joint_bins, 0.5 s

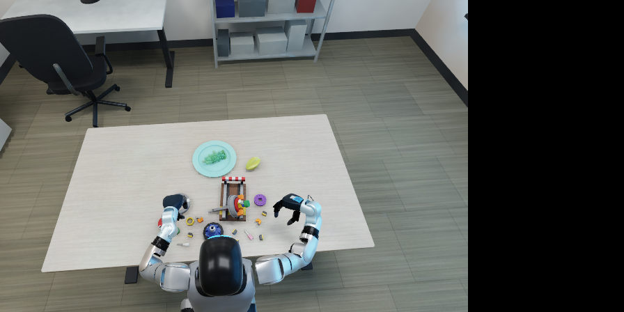R joints -28 -56 -13 36 4 -50 71, 229 -258 149, -63 52 -57, 64 76 -1, 46, tips -56 55 113, -54 110 120, -62 49 36. L joints -27 42 -20 -12 40 34 -30, 312 173 110, -8 -17 -98, 97 -23 -4, 33, tips 2 61 124, 3 104 131, 42 42 54. Camera -154 -32 1215, 56 -3 -83, -7 -100 -1

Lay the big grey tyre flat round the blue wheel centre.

128 128 128 128 128 128 128 111 128 128 128 128 128 128 128 128 128 109 130 131 221 109 57 164 81 128 128 128 128 128 128 128 128 128
